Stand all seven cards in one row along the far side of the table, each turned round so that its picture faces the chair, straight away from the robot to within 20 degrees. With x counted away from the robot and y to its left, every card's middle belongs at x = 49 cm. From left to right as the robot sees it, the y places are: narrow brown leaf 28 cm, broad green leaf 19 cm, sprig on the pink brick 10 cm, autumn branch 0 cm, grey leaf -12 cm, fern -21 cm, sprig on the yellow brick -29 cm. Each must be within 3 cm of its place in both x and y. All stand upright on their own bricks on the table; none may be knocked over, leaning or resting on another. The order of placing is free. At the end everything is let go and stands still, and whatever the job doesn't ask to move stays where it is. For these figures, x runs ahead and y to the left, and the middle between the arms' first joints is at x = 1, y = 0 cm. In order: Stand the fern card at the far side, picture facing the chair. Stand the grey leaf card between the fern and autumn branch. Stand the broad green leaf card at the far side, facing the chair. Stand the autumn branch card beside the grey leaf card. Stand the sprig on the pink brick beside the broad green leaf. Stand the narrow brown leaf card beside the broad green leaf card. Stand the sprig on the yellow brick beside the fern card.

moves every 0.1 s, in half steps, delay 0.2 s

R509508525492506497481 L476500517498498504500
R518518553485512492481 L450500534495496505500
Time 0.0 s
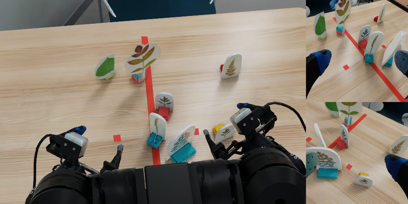C564 R537734351447540575579490561093e574699262 L471732337547530583588492453092e444698244

R522516569485516492490 L434498546497494508500
R522516569487516492500 L434500546497494508500e453502541
R521516563487514492500 L440500543497494508500e451496538
R521518563485512494500 L438502543495494509500
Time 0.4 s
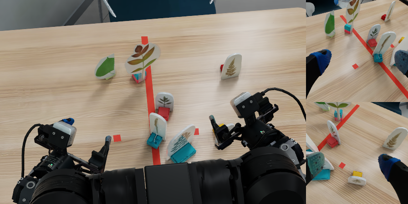C564 R540738360456550575583493555075e574704269 L463732343544534583589493455092e440700248

R522518567485514494500 L436502545495494507500
R523516563487514494500 L438498543495494505500
R521514563485514494500 L438498543495494505500
R522518565483516494500 L436498545497494508500
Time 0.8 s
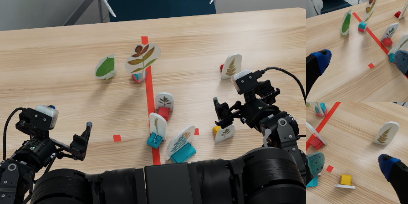C564 R544742373465559572588495547075e573710282 L451733351539539583591496459092e432699256

R520514565486514496500 L438498543497494508500e465486542
R521518563484514498500 L443500541493494505500e464482544
R521520561482514498500 L441500541493494505500
R519514557484514498500 L445500538495494505500
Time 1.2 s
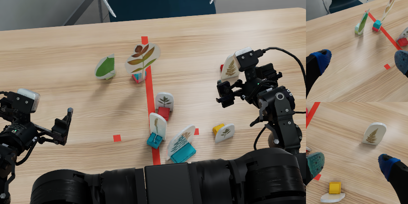C564 R549745385474569568592496539075e570712296 L439733360535544583592499462092e426699263

R512508538490508499500 L465500524
R510508531492506497500 L485498510
R511512527490506497500 L496500503e487484505
R511510527490506499500 Le486482502
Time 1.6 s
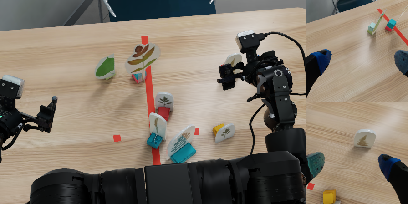C564 R552748394479575563595499533075e567711308 L431733365530547583594501465092e423697270

R509506523492506499500
R508506519494504497500
R506506515494504497500 L498498504
R506504513494504497500
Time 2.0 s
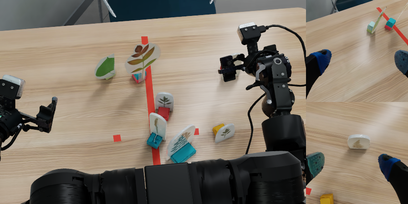C564 R553750399482578560596500529075e565710314 L431733365531548582593501464092e421695270

R506504515 Le492488501
R506504515496502500500 Le490484501
R505504511
R501500506
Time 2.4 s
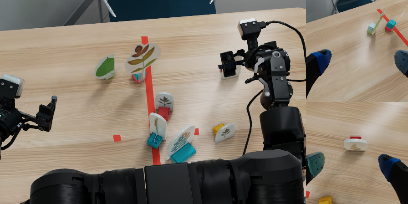C564 R554751402483580558596501527075e564708318 L431733366531547583594500465092e421695271

hold
hold
hold
hold
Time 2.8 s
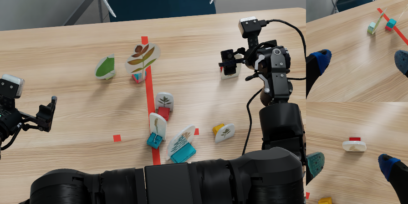C564 R555751403483580557597501526075e563708319 L431733366531547583594501465092e420694271

hold
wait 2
R499522510
R496544520
R492556519
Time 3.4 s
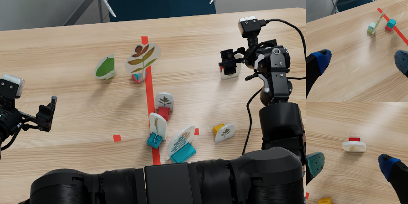C564 R555752404484580558596501526075e563707320 L431733366531547583594501465092e420693271

R492548517
R497530512
R499522510
R499522510
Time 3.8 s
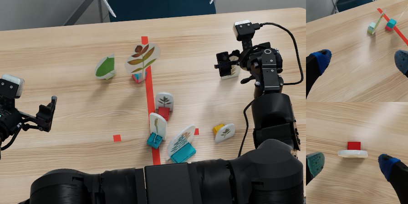C564 R553761408484580557596501526075e559705326 L430733366531547583594501465092e420693271

R497516506
R500508502498500500484
R500504502500500500484
R500502502500500500460
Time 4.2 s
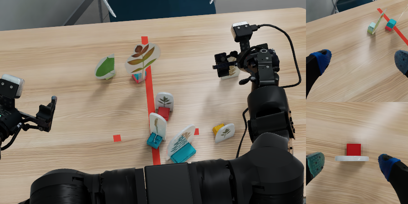C564 R553764409484581557596501526071e556702330 L431733366531547583594501465092e420693271

R498502500500500500460
R500500500500500500460
R500500500500500500460
R500500500500500500460
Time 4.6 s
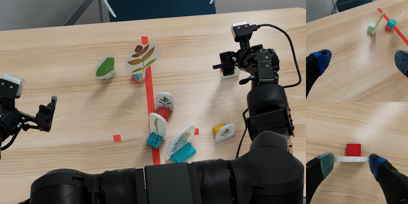C564 R553765409484581557596501526047e556701331 L431733366531547583594501465092e420693271

R500480496
R503462490500502500490
R504468497
R508490499
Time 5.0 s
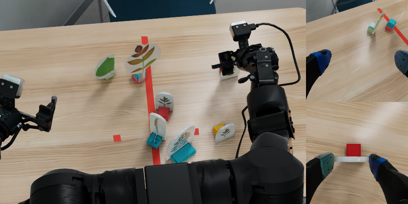C564 R552762409483581556596501528047e556702329 L431733366531547583594501465092e420693271

R502504496
R502506496
R504504497
R504504497
R502504496
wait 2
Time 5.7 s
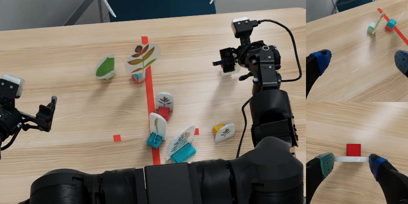C564 R552759409484580557596500527047e558704326 L430733366531547583594501465092e420693271

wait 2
R509488473500508498490
R517480446500516498490
R518476438502516496490
R516482437502514496490
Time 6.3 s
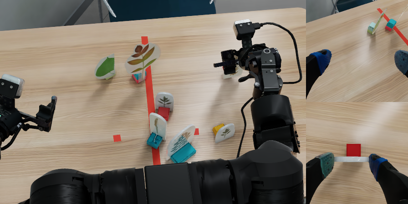C564 R554759405487581557598500522047e560707322 L430733366531547583594501465092e420693271

R516488435504516498490
R519496430502518498490
R512498451500510498490
R510494453500510498490
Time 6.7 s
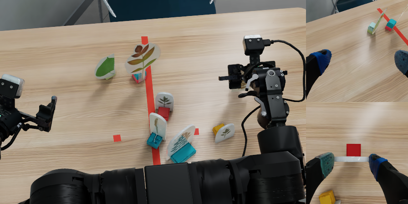C564 R559756392496581559600498508047e564713307 L430733366531547583594501465092e420693271

R515490441502516498490
R519494428500518498490
R512498451500510498490
R508496453502510498490
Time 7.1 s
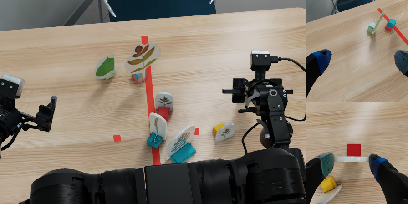C564 R562755380503581559600498498047e566715296 L430733366531547583594501465092e420693271

R509496439502516498490
R509502427500518498490
R504502450500512500490
R496500453502512500490
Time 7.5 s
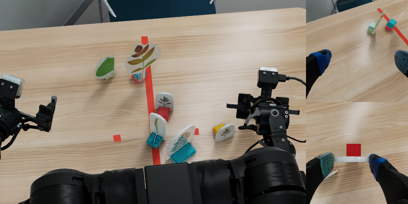C564 R565755369511581558599496487047e566714285 L430733366531547583594501465092e420693271

R491498440502516500490
R485504424500518502490
R492502451500512500490
R481502455500510500490
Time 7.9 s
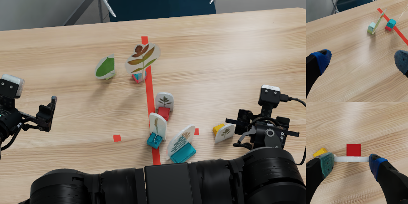C564 R564756357517581557597496476047e563713274 L430733366531547583594501465092e420693271

R468502450502514502490
R454508434499514506490
R471504456502510504490
R474508469502508502490e463488469
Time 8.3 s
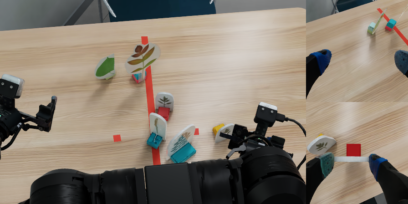C564 R561757346522581555594497466047e558711265 L430733366531547583594501465092e420693271

R473510473502508502490e463490475
R468516468500506504490
R479512475502506500490
R480510479500504502490
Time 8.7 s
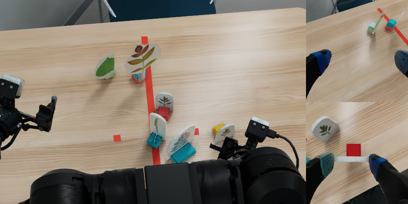C564 R555758339524581554592499460047e551708258 L430733366531547583594501465092e420693271

R488508486
R495508493500502500490
R497512496
R493516495
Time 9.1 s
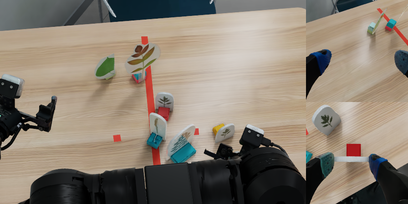C564 R553760336524581553591500458047e548707256 L430733366531547583594501465092e420693271

R493516495
R492514497
R492512497
R492508499502500502530
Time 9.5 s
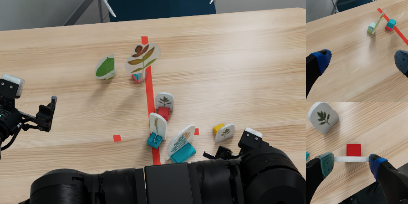C564 R552763335526581553590499457047e547707255 L430733366531547583594501465092e420693271

R494504501502500502530e508502503
R494502499500500502525e510502503
R498500502500498500506
R496500502
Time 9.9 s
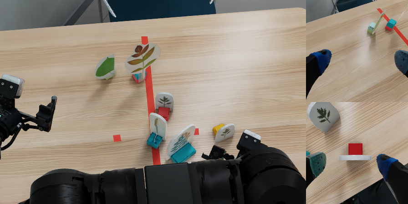C564 R552764335525581553590501456073e547707255 L430733366531547583594501465092e420693271

R496498503
hold
hold
hold
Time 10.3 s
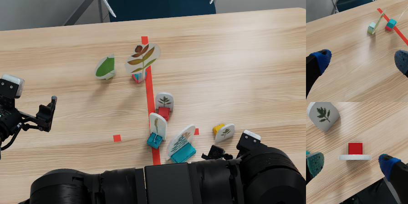C564 R551764335525581553590501456076e548706255 L430733366531547583594501465092e420693271

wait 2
R494468485
R487438472
R489430473500492498500
R493438475500482498500
R500466484500472496500
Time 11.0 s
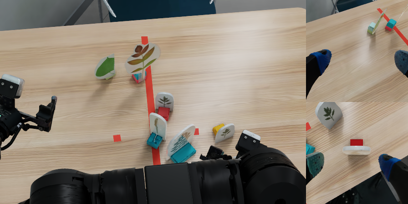C564 R549757331524581553591501458076e549703252 L430733366531547583594501465092e420693271

R505490493500464496500e540470487
R510502497498462496500
R512504499499462494500
R512506501501462494500
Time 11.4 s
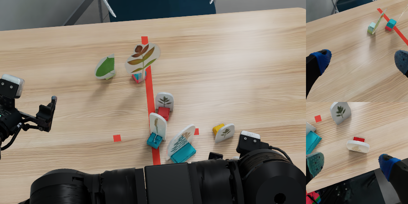C564 R549751329514581558598499478076e556696248 L430733366531547583594501465092e420693271

R512510499500462496500
R514510498500462496500
R514510498501462494500
R514510498501464494500
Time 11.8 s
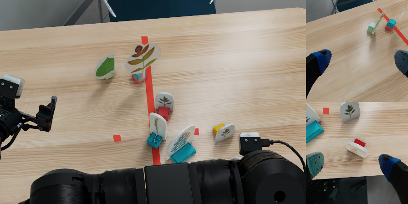C564 R550752330499579561600497506076e566692249 L430733366531547583594501465092e420693271

R512510497500464496500
R514510498500462496500
R514510498501462494500
R516510498501462494500
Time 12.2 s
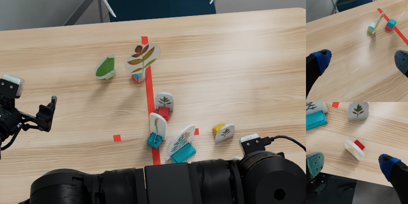C564 R552753330484579560594494533076e575688253 L430733366531547583594501465092e420693271

R514510500502462496500
R516510500502464496500
R514510498500462496500
R514508500502462496500e521494525
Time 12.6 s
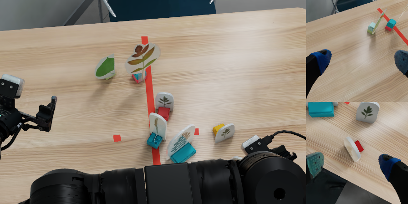C564 R554755330470578555582491557076e582684258 L430733366531547583594501465092e420693271

R514506502504462497500e519496526
R514506504504464497500
R513504506504462497500
R511506505502462498500
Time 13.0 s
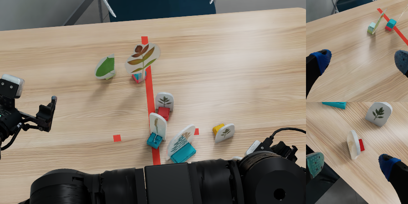C564 R555756329457578546563489577076e587682264 L430733366531547583594501465092e420693271

R509506505502462498500e531480560
R509504505504462498500e530476566
R511504505502462498500
R511506505502462498500
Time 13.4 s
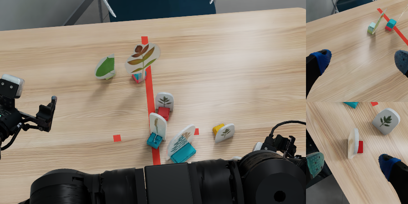C564 R557757329446577534539487591076e592680274 L430733366531547583594501465092e420693271

R509504509502462500500
R507502509500462500500e508498551
R506500513502464498500e504502547
R506500513502462498500
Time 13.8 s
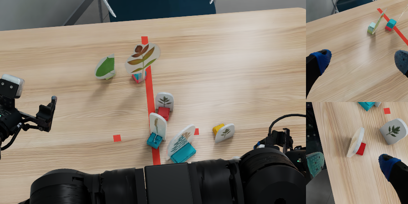C564 R558758329438576518512486598076e595679284 L430733366531547583594501465092e420693271

R503500512500462500500
R500498518500464500500
R498496518500464500500
R498496520500464500500
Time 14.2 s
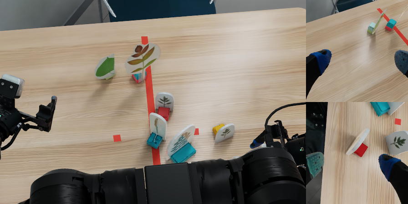C564 R559758330436577500483487598076e595681292 L430733366531547583594501465092e420693271

R496496518500464500500e490514545
R494494517500464500500e490510547
R496494518498464498500
R492492519500464496500
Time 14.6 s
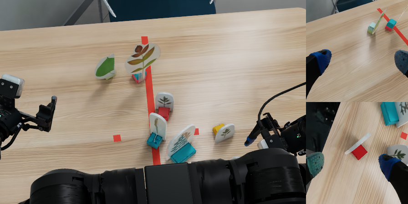C564 R559758332439577481458489590076e593686299 L430733366531547583594500465092e420693271

R490490517500464496500
R488486517498462496500
R486486516498462496500
R484484516499464494500e484488550
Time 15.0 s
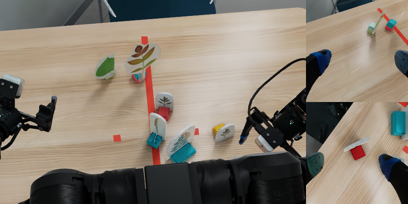C564 R558756334449578464435492575076e590687307 L430733366531547583594500465092e420693271

R484482514499464492500e484482550
R484478514501462492500
R480476514501460492500
R485486508500476496500
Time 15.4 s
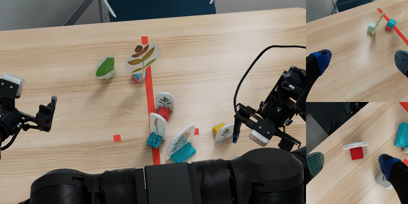C564 R555754336465580451417498556076e587686316 L430733366531547583594500465092e420693271

R491494507502492500500
hold
hold
hold
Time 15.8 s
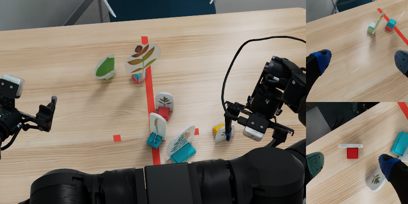C564 R553751337473581447410499544076e584686320 L430733366531547583594500465092e420693271

R503520490500498500500
R505542478500496500500
R500554470
R491550473
R490532483
R492524487e494506503
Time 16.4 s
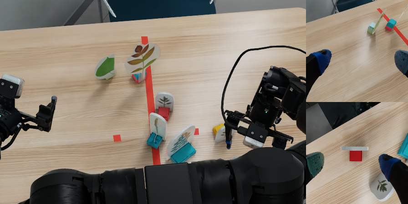C564 R554759334476581447409500542076e584688319 L430733366531547583594500465092e420693271

R493524489e494506503
R497516492
R494506497500500500482
R496506498500500500482
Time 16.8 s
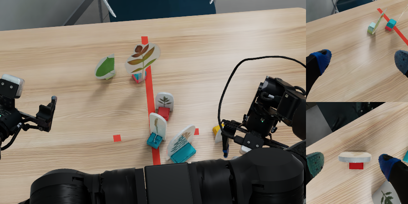C564 R553764332476581447409500542076e583690319 L430733366531547583594500465092e420693271

R497506496500500502460
R497504496500500502460
R498502496500500500460
R496502498498500500460
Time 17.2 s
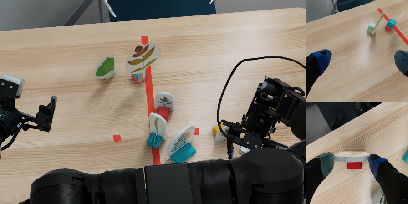C564 R552764332476581447409500542047e582690319 L430733366531547583594500465092e420693271

R496502498498500500460
R502482502500506504490
R507464507501510506490
R507470505500508502490
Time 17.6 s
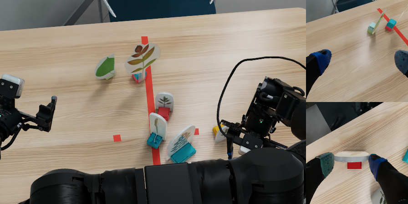C564 R552764332475581447409499542047e583690319 L430733366531547583594500465092e420693271

R502488502
R494496503
R496498503
R498498502
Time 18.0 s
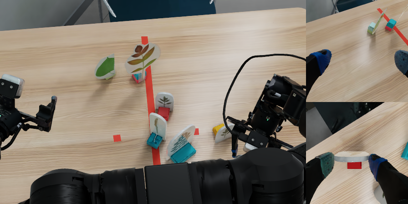C564 R554761332472581448411499546047e585688318 L430733366531547583594500465092e420693271

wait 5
R512488514503516506490
R525476525505530513490
R541480531505538511490
R539492527503540508490
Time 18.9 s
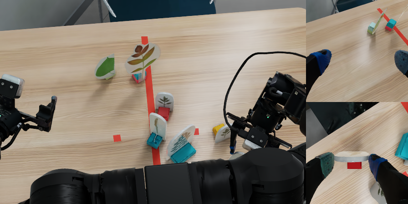C564 R553758334465580451414494551047e585688317 L430733366531547583594500465092e420693271

R531498526505540511490
R531500528507538509490
R529502528505540505490
R525502527505540505490
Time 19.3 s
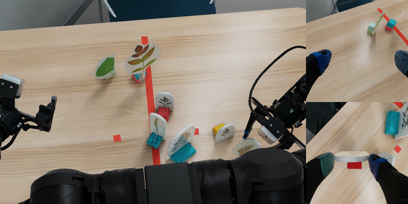C564 R559755341447577466433485572047e588686314 L430733366531547583594500465092e420693271

R521504527504540502490
R519504526504540500490
R511504527504540500490
R509504527502540498490
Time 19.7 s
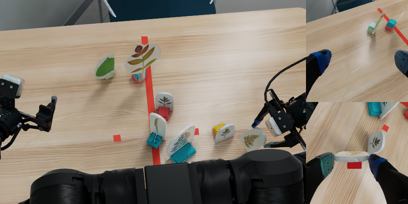C564 R563755348437576486456479587047e590686311 L430733366531547583594500465092e420693271

R501502526500538498490
R497500528500538498490e509486489
R495500528498538498490e509486491
R495502528496538498490
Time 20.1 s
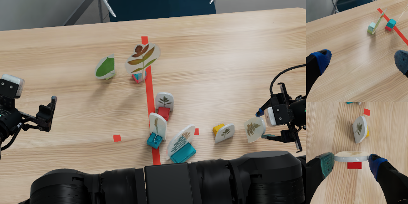C564 R563755355436576507484477596047e591686307 L430733366531547583594500465092e420693271

R488498535500538500490
R490502529496538498490
R488502533496538498490
R486500537496538500490
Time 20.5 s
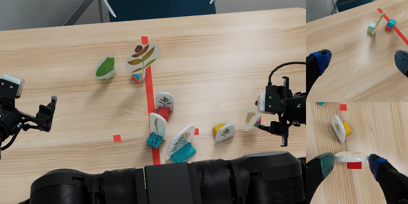C564 R562755362441577525512478597047e592685306 L430733366531547583594500465092e420693271

R483502538496538502490e497500510
R483500540496538502490e496500516
R487498545496536500490
R484496552498538500490
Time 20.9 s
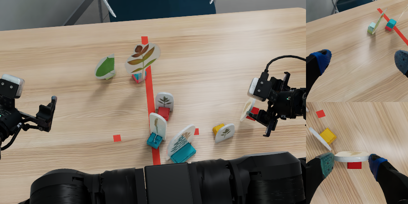C564 R560755370451579537539482590047e591686306 L430733366531547583594500465092e420693271

R480496552498538502490
R477496554498538504490
R479496556498538504490
R479498556497540506490
